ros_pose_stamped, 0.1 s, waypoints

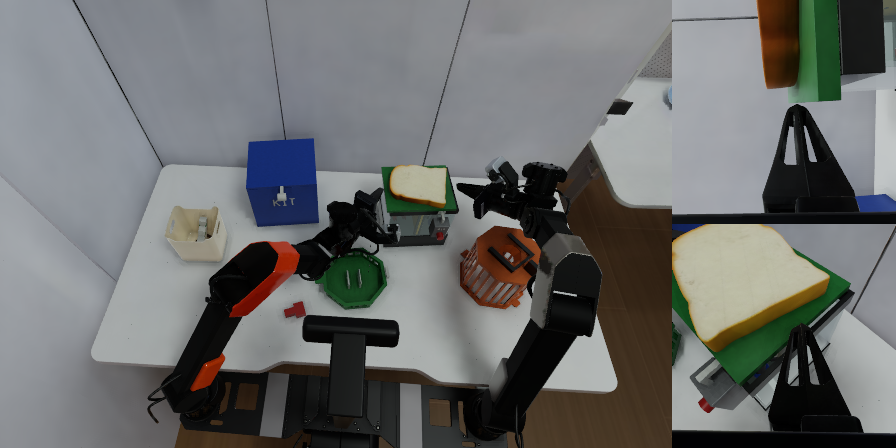R 459 -256 194, 60 72 -34, 77 -64 0, 0. L 449 -68 172, 86 -51 -8, -7 4 -100, 0. Camera -150 5 933, 55 3 -84, 6 -100 0
right_pose: {position: {x: 0.4591, y: -0.2563, z: 0.1936}, orientation: {x: -0.742, y: -0.348, z: -0.518, w: 0.244}}
right_gripper: {position: 0.0000}
left_pose: {position: {x: 0.4494, y: -0.0677, z: 0.1723}, orientation: {x: -0.362, y: 0.639, z: -0.589, w: 0.337}}
left_gripper: {position: 0.0000}

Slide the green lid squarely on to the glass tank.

right_pose: {position: {x: 0.4589, y: -0.2556, z: 0.1934}, orientation: {x: -0.743, y: -0.346, z: -0.519, w: 0.242}}
left_pose: {position: {x: 0.4485, y: -0.0789, z: 0.1665}, orientation: {x: -0.362, y: 0.644, z: -0.585, w: 0.334}}
